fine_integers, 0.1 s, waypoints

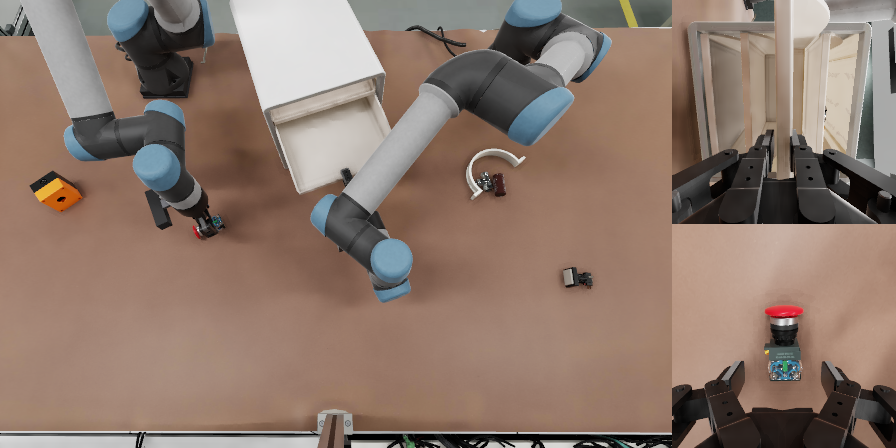R 502 -315 63, -1 0 -100, -90 -44 1, 68. L 434 44 157, -94 -34 2, 3 -3 100, 14. Camera 834 32 938, -34 -2 -94, 0 100 -2
50157,-31460,6314,26662,-16557,-74,6800,43446,4382,15690,13595,-9205,-9844,1357

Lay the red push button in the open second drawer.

49845,-31335,4656,26508,-16842,-156,5915,43420,4369,15770,13581,-9289,-9847,0
